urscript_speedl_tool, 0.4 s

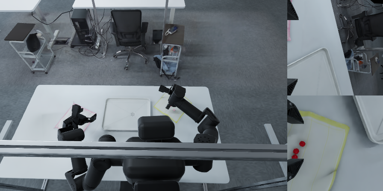R 192 1193 705, -16 98 7, 38 0 92, 70. L -404 1081 581, 30 58 76, 92 3 -38, 108. Camera 1246, -1 83 55, 100 1 0

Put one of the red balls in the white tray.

speedl(in_tool([-0.004, 0.001, 0.027, 0.00, 0.00, -0.02]), a=5) # right
rq_move(183) # right
speedl(in_tool([0.000, 0.000, 0.000, 0.00, 0.00, 0.00]), a=5) # left
rq_move(0) # left
